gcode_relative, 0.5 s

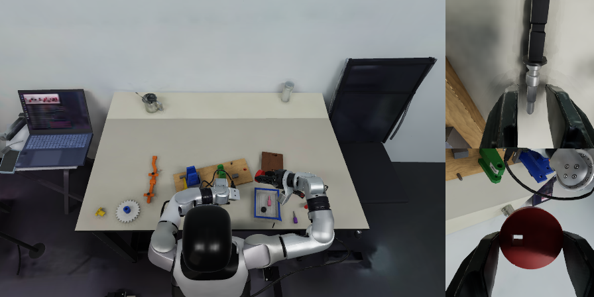R 284 -180 227, 39 78 -48, -58 62 53, 48. L 270 -9 14, 0 13 -99, -100 -4 -1, 21. Camera -180 -18 1068, 57 -2 -82, 0 -100 2

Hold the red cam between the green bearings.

T1 G91 G1 X0.0 Y0.0 Z0.0 A0.0 B0.0 C0.0 S4.0
T2 G91 G1 X0.4 Y-5.4 Z37.8 A-0.2 B0.0 C-0.1 S21.9
